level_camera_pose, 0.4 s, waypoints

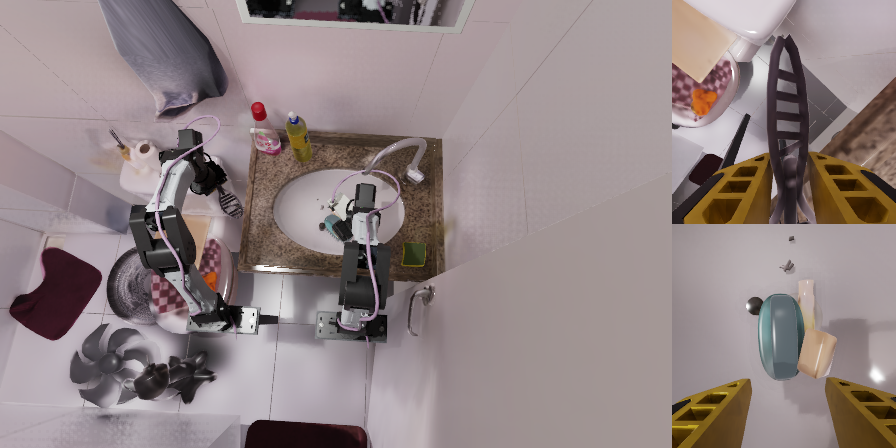R 37 1103 299, -24 95 21, 75 5 66, 54. L -370 1042 410, 5 99 13, 77 -12 63, 25. Camera 1248, 0 97 26, 100 0 0
R509776325476595521575505566054 L408761353505599513577488563025

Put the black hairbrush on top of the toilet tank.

R507777326474594522575505566053 L381773358491599509529494595000
